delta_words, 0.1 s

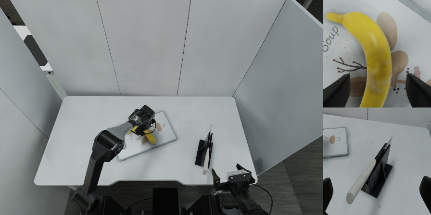R 279 785 237, -13 48 87, 98 -6 18, 100. L -84 986 531, -11 99 12, 57 -4 82, 65. Camera 1050, 1 82 57, 100 -2 0

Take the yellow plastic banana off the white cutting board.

L left 3 down 18 away 3 ccw 1 open 1
